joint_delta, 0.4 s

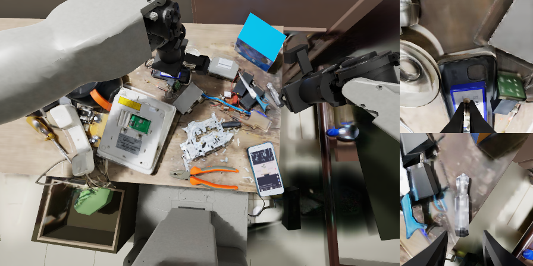R joints -59 -64 94 105 -91 -46 -23, 493 -269 57, 21 11 -97, 50 -87 1, 37. L joints 50 29 -78 -81 -29 37 76, 569 64 30, 3 7 -100, -97 26 -1, 6. Camera 328 -53 514, 10 5 -99, 7 -100 -4

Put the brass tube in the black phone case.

R500500500500500501500501 L499497503504495497507494
